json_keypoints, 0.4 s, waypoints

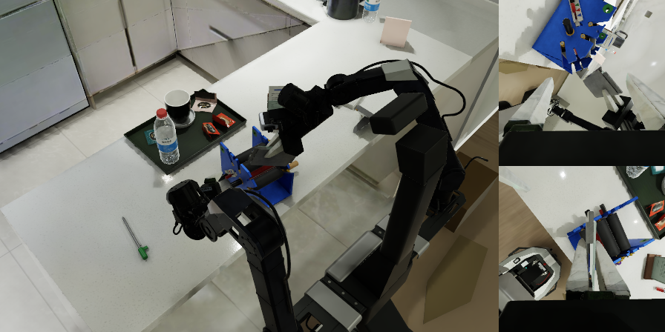R 346 31 240, 46 40 -79, 81 -56 19, 11. L 348 189 196, 44 -79 -43, 56 -14 82, 96. Camera -235 649 1148, 48 -45 -75, -69 -73 0
{"right": {"points": [291.1, -17.2, 334.6, 334.1, 39.5, 236.7, 358.9, 22.2, 242.4]}, "left": {"points": [295.6, 283.8, 247.7, 380.7, 181.3, 242.9, 315.5, 197.2, 148.3]}}

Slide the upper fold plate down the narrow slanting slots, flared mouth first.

{"right": {"points": [264.7, -3.1, 317.3, 321.6, 34.2, 218.0, 338.2, 28.4, 227.4]}, "left": {"points": [297.6, 285.1, 248.7, 382.4, 181.9, 245.8, 318.1, 198.5, 149.2]}}
